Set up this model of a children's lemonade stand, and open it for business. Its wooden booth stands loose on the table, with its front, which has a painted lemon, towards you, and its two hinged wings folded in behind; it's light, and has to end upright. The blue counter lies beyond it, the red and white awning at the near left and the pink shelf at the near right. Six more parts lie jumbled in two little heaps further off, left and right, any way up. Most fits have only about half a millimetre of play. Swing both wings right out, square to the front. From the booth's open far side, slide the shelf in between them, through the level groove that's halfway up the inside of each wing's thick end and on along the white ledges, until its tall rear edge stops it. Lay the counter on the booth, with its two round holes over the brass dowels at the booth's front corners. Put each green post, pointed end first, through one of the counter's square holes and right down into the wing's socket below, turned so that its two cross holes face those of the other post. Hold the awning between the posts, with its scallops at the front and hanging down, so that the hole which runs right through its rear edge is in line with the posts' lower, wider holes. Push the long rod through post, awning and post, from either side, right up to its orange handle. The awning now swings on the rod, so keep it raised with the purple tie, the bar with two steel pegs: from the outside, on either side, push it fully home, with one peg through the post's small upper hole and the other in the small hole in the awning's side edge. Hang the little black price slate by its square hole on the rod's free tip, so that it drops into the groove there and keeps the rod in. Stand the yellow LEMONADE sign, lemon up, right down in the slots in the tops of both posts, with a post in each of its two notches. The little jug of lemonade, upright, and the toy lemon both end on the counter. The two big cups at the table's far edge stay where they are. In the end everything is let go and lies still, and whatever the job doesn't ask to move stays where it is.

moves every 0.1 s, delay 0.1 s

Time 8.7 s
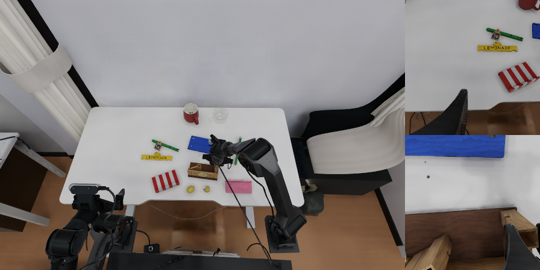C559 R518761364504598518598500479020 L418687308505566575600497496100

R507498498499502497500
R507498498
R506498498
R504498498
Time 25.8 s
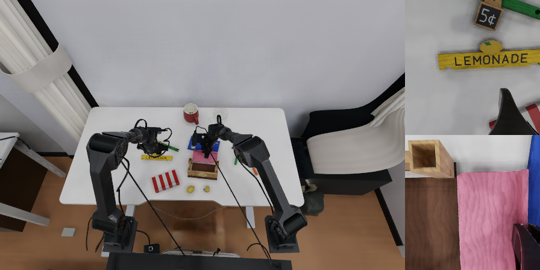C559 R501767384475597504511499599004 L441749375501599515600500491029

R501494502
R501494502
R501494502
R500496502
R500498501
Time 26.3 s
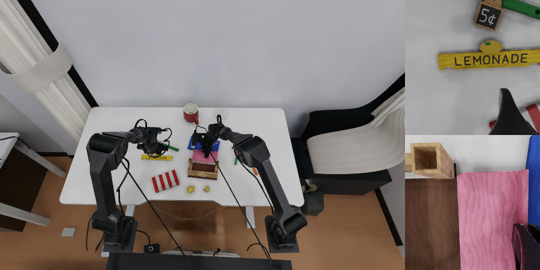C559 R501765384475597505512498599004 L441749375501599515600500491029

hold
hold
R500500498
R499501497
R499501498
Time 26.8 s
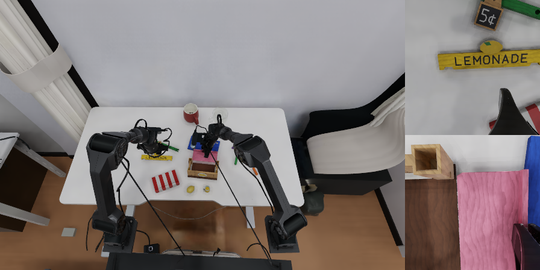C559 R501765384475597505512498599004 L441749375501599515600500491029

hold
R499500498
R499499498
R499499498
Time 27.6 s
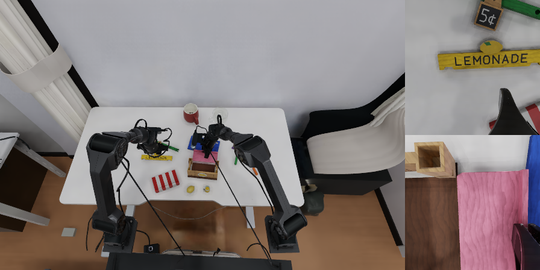C559 R501765383475597505512498599004 L441749375501599515600500491029

R499501497
R499501497500499500497
R499501497
R498500497
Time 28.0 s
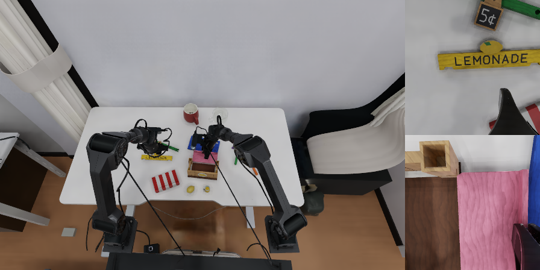C559 R501766383475597505512498599004 L441749375501599515600500491029

R498501496
R499501494
R498501492
R498501489
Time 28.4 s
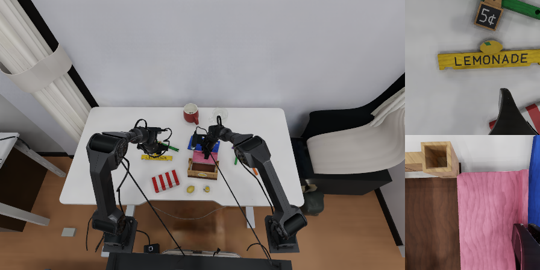C559 R501765382475597506513497599004 L441749375501599515600500491029

R498501487
R498502488
R499502493
R499501494
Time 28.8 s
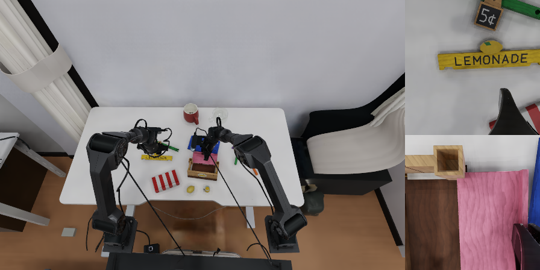C559 R500765381475597507513497599004 L441749375501599515600500491029

R499501495
R499502495
R499502495
R499501496
R499501496
R499501497
R499501497
R500501498
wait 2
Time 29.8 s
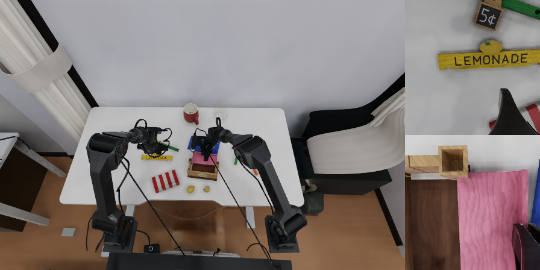C559 R500765380475597506512497599004 L441749375501599515600500491029

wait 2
R500500496500500500509
R500500492
R499500489
R499500491
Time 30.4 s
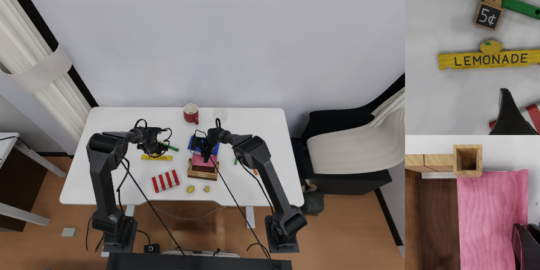C559 R500766375475597503511500599005 L441749375501599515600500491029

R500499494
R500499494
R500500492502500500514
R499500491502500500505
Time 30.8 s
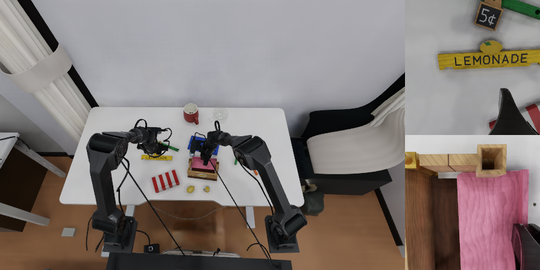C559 R499766371475597503511499599012 L441749375501599515600500491029

R499499493
R499499495
R499498499
R500498501503501501500
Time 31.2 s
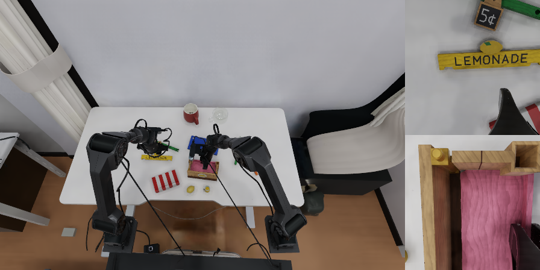C559 R499766368476597503510499599009 L441749375501599515600500491029

R500498501
R499498500
R499498498
R499498499
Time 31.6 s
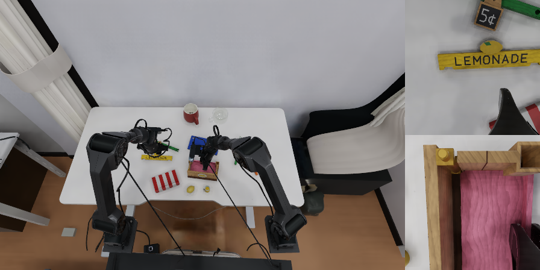C559 R499766367475597505511497599009 L441749375501599515600500491029

R499498500
hold
hold
hold
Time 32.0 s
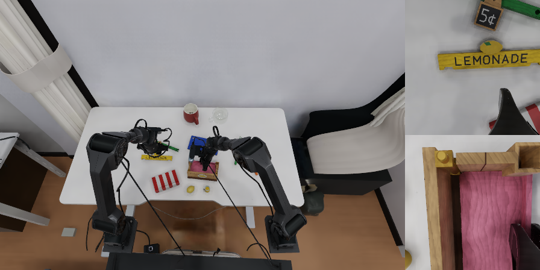C559 R499766367475597506511497599009 L441749375501599515600500491029

hold
hold
R500499501500500500507
R500500501500500500507
R501492500
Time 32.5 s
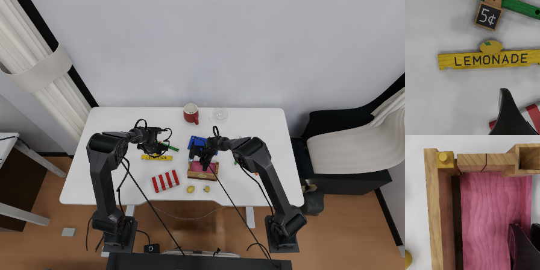C559 R498765367475597506511497599015 L441749375501599515600500491029

R503485499499501499500
R503479498
R503478498
R506484513499502499500
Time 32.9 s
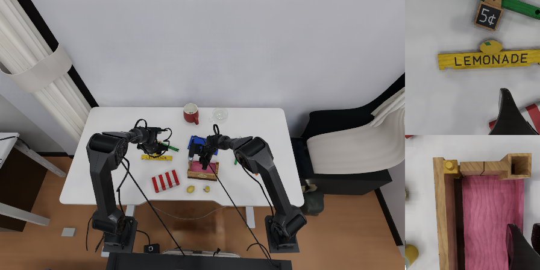C559 R498759367474596506511497599015 L441749375501599515600500491029

R509489528499504499500
R509493534500504499500
R512503540500506499500
R512512540499506499500
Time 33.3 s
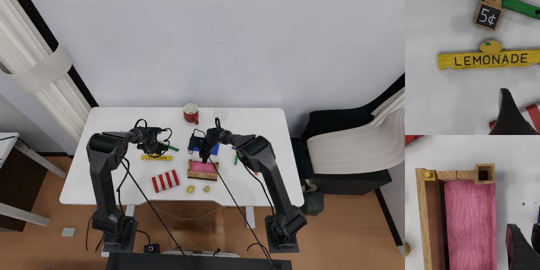C559 R499755375474596507514497599015 L441749375501599515600500491029

R512517539498506499500
R511514529499504499500
R510512525499504499540
R508511522499503499540
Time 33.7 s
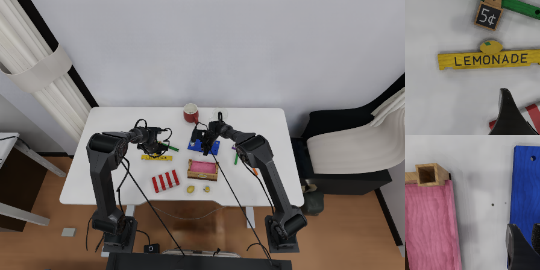C559 R501759386474596508519497598040 L441749375501599515600500491029

R508511522499504499540
R509510519499504498540
R509509516499503498537
R508507513499503499519
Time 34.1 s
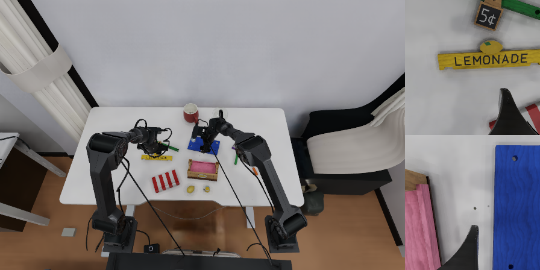C559 R501762392474596508521498598096 L441749375501599515600500491029

R508507512499502499505
R507507512
R507507511500503499500
R508507511500503499500
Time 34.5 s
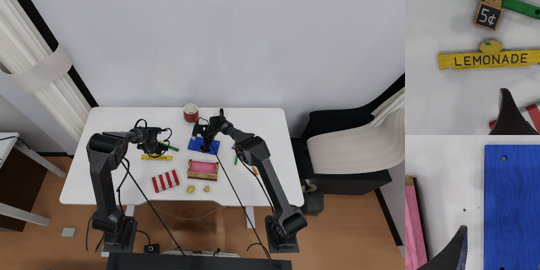C559 R502762394474596508521498598099 L441749375501599515600500491029

R507505509
R507504506
R507504504
R507504504
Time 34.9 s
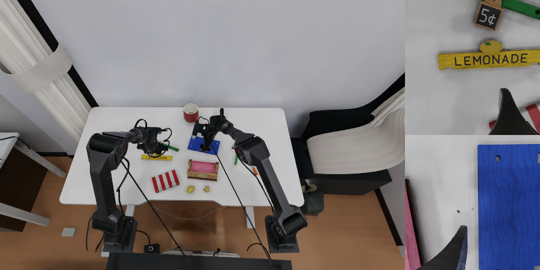C559 R502763395474596508522498597099 L441749375501599515600500491029

R506504504
R506504504
R505503502
R504502501
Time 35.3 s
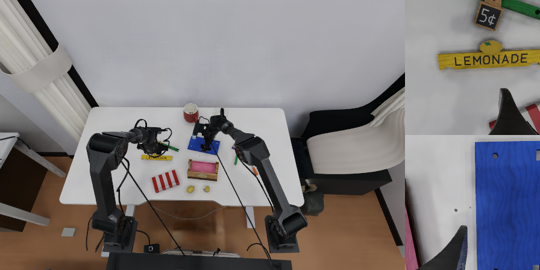C559 R503764396475596508523498597099 L441749375501599515600500491029

R502501501
hold
hold
hold
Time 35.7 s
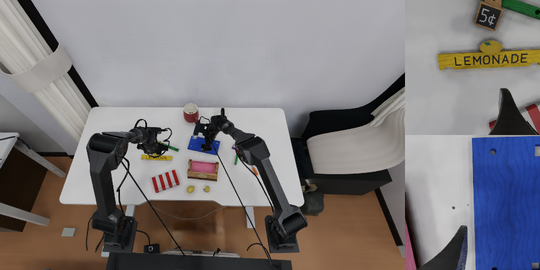C559 R504764396475597508524498597099 L441749375501599515600500491029

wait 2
R494513501
R488527501499499501500
R489528500
R492522498
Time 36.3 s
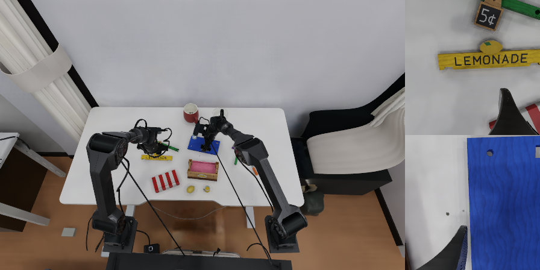C559 R503770398475597508524498597099 L441749375501599515600500491029

R493511498
R493505499
R494502498
R495501498
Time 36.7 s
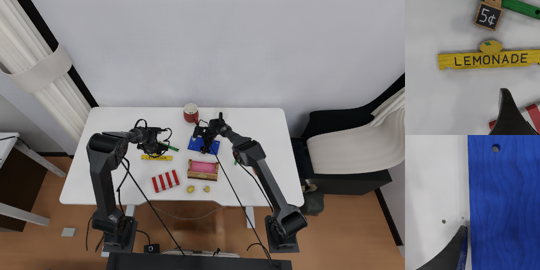C559 R502774398475597508523498597099 L441749375501599515600500491029

R495500497
R495500498
R495500498500500500460
R496500498500500501460
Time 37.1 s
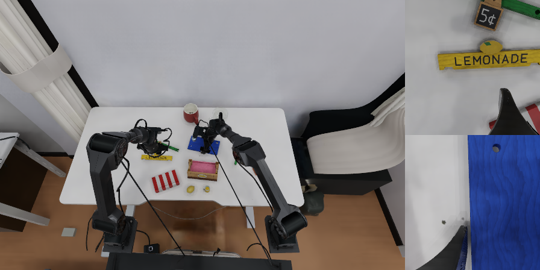C559 R502774398475597507524499597087 L441749375501599515600500491029

R497500498500500500460
R498500498500499500460
R498500498499500500460
R498500498
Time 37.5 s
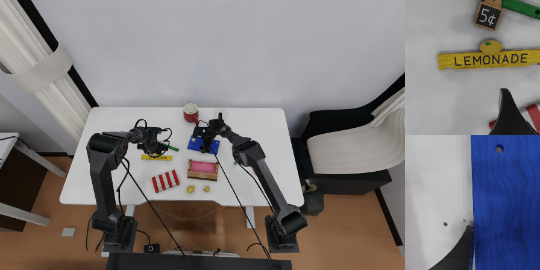C559 R502774398475597507524499597088 L441749375501599515600500491029

R498499499
R499485499
R500471499
R501455493500499500490
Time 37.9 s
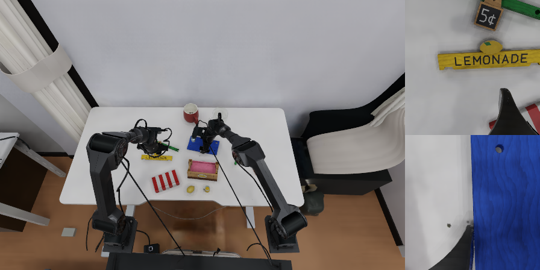C559 R501770396475597506523500597088 L441749375501599515600500491029

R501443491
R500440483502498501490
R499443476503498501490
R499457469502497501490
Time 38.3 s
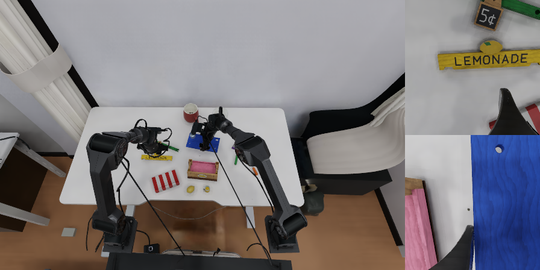C559 R501754390475597505521501598088 L441749375501599515600500491029

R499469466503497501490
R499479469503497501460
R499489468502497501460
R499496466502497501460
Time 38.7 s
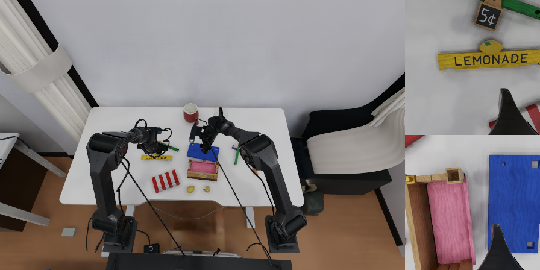C559 R500746377475597504518500598028 L441749375501599515600500491029

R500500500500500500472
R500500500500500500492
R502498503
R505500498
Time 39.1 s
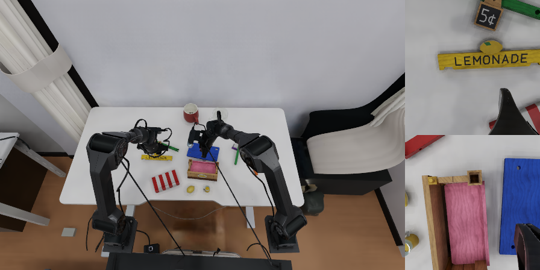C559 R499746374475597504516500599000 L441749375501599515600500491029

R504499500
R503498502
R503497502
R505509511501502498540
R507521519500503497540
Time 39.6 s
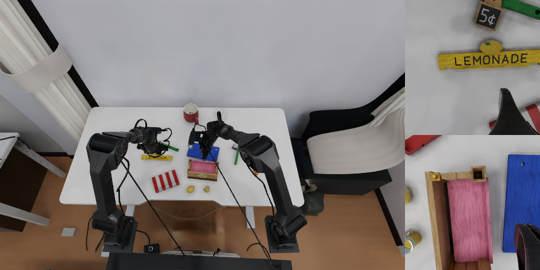C559 R499747373475597504516500599011 L441749375501599515600500491029

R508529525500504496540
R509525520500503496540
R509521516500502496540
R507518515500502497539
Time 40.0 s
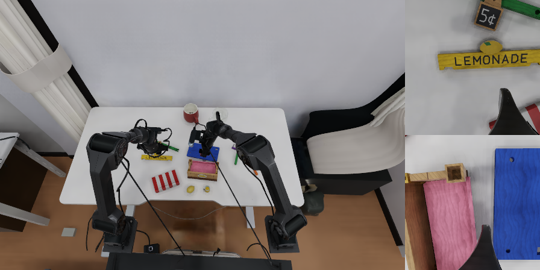C559 R501754380478598505519500598077 L441749375501599515600500491029

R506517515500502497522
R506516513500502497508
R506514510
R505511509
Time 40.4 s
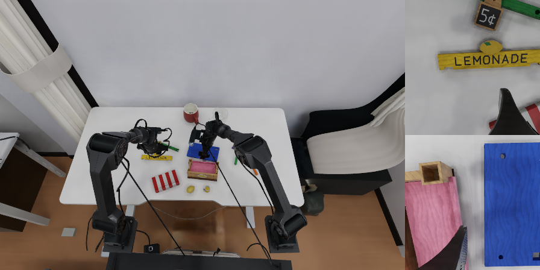C559 R501759383481598505521499598099 L441749375501599515600500491029

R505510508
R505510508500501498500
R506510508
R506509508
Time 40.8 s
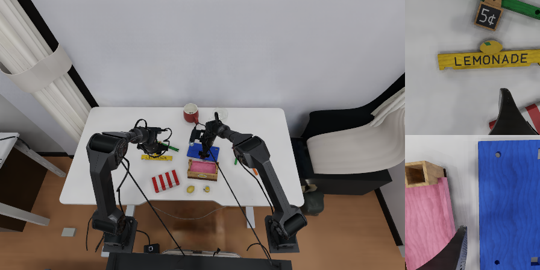C559 R501762385481598505521499598099 L441749375501599515600500491029

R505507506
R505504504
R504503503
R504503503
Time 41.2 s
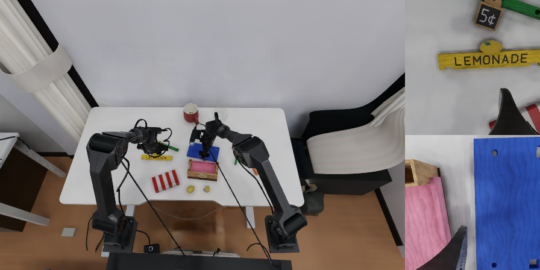C559 R502763386482598505521499598099 L441749375501599515600500491029

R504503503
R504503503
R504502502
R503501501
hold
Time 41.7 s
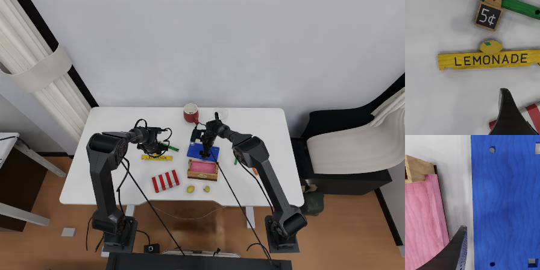C559 R503763386482598505522499598099 L441749375501599515600500491029

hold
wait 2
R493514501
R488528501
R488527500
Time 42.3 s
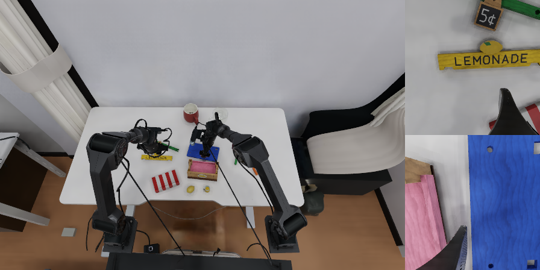C559 R502767388483598505523499597099 L441749375501599515600500491029

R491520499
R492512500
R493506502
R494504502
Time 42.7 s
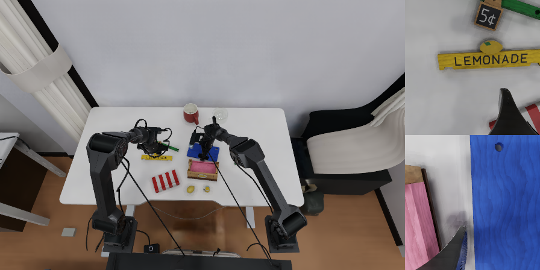C559 R501773387484599503523500597099 L441749375501599515600500491029

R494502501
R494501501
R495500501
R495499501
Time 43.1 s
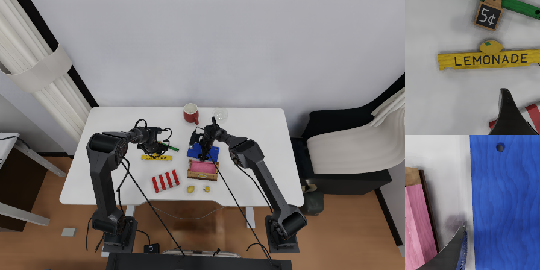C559 R501774387484599503523500597099 L441749375501599515600500491029

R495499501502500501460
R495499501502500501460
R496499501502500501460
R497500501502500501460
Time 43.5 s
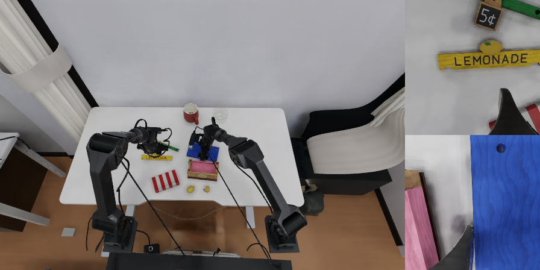C559 R501774387483599504522500597088 L441749375501599515600500491029

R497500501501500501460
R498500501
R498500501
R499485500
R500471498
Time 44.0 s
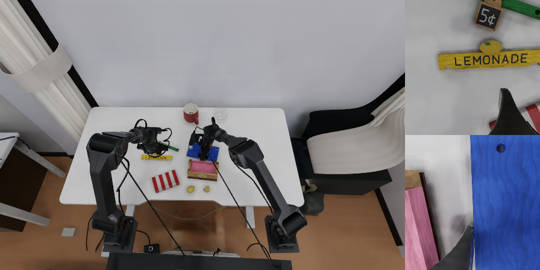C559 R500774387483598505522499597088 L441749375501599515600500491029

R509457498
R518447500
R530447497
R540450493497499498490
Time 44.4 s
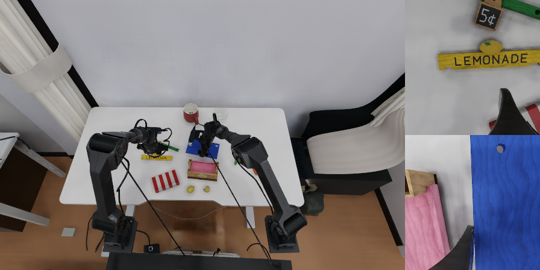C559 R502759387481598508522496597088 L441749375501599515600500491029

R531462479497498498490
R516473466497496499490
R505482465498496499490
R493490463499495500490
